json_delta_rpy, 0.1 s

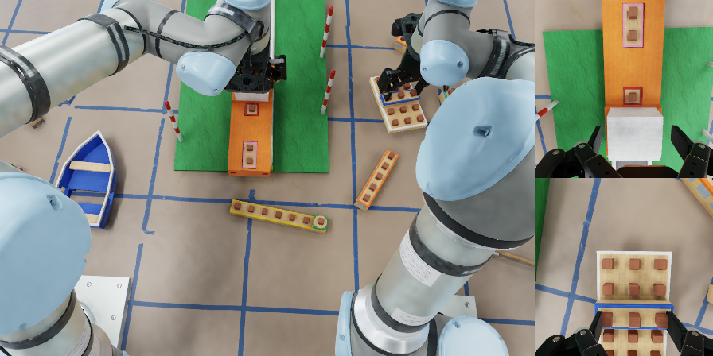R 582 -352 79, -1 0 -100, 25 -97 -1, 77. L 528 8 165, 15 0 -99, -2 100 0, 87. Camera -4 -44 900, 39 1 -92, 5 -100 1

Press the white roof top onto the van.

{"right": {"position": {"x": -1.6, "y": -5.0, "z": 3.0}, "rotation": {"roll": 0.0, "pitch": 0.0, "yaw": -0.4}, "grip": 0.43}, "left": {"grip": 1.00}}
